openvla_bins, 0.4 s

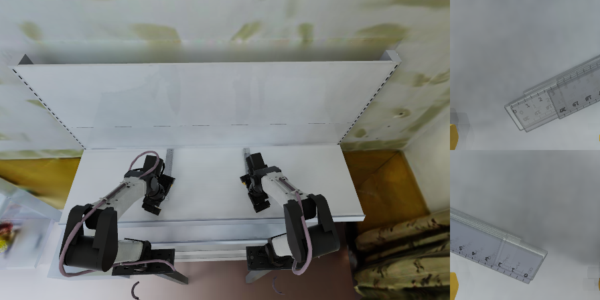R 110 179 955, -9 40 91, 40 85 -33, 93. L -244 185 945, 7 38 92, 36 -87 33, 93. Camera 934, 1 -54 -84

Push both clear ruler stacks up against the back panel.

122 131 132 129 133 136 255 134 132 132 129 124 121 255
